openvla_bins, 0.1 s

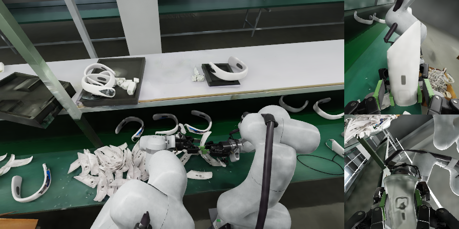R 177 206 931, -98 6 -19, 20 33 -92, 44. L 167 171 917, 98 5 20, 16 42 -89, 68. Camera 1073, -3 -64 -76

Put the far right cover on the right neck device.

128 128 128 128 128 128 12 128 128 129 127 127 129 187
